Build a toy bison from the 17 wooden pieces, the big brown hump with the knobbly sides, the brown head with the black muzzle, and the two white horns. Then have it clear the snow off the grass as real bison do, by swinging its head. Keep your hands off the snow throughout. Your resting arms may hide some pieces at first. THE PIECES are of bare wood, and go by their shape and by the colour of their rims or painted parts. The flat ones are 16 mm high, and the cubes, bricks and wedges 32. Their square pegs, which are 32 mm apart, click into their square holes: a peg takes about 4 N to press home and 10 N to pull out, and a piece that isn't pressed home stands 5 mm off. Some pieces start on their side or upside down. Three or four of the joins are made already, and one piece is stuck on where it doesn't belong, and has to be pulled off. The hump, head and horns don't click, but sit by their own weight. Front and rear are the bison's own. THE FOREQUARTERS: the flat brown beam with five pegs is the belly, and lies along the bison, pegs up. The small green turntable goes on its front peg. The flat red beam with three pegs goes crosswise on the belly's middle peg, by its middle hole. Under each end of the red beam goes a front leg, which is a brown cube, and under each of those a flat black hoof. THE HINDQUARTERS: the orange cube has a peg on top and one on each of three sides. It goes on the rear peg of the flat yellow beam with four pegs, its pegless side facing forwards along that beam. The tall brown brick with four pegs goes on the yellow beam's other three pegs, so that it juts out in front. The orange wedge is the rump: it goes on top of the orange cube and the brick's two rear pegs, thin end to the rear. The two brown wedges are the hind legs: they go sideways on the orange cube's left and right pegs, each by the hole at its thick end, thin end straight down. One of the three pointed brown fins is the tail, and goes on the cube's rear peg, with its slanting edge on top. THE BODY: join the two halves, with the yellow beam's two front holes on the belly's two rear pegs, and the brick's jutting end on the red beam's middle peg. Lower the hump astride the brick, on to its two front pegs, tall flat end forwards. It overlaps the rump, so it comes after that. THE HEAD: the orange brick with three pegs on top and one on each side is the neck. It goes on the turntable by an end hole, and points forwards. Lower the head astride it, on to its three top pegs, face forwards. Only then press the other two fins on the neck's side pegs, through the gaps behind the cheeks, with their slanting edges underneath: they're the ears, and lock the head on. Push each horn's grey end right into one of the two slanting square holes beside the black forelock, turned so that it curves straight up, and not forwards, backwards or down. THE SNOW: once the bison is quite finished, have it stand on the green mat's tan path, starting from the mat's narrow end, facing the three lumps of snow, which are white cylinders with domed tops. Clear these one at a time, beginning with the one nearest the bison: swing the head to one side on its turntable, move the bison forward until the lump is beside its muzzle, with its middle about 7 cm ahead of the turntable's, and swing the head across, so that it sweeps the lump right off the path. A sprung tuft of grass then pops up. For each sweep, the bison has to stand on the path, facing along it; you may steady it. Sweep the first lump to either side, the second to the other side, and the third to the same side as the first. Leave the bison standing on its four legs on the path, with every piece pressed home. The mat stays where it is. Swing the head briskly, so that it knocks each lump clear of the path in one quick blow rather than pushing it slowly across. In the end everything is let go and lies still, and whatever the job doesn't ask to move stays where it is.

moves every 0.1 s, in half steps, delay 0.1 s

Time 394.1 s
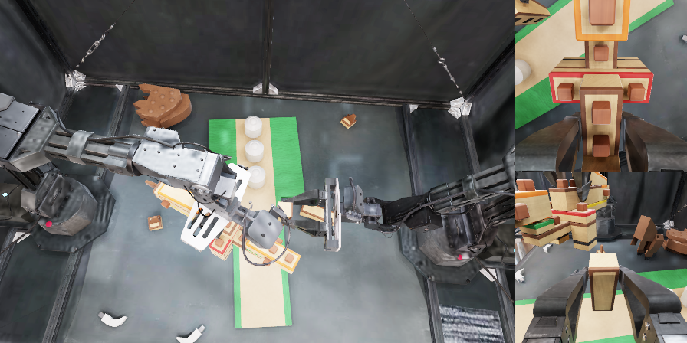C564 R518672313400502505505501600031 L489662301494600506549497587031

R494492499 L536496476500544496490
R494492501 L532498475499544497490
R494492499 L529496476498544496490
R494492501 L527498479498544496490
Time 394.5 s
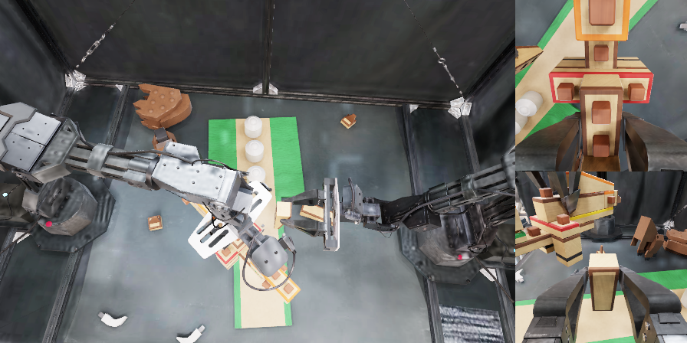C564 R518672313400502505505501600031 L494664297495600508569498572031

R494492501 L525498478498544496490
R494492499 L522500476499544494490
R494492501 L519500477498544496490
R494492499 L517502477498546496490
